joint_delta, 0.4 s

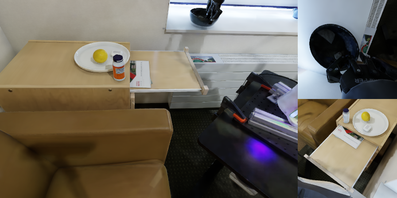R joints -35 40 3 -101 -2 150 -92, 596 -371 140, 14 -6 -99, -84 52 -15, 36. Camera 104 627 501, 48 -51 -71, -69 -72 6

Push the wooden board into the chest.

R501406507415517484502501
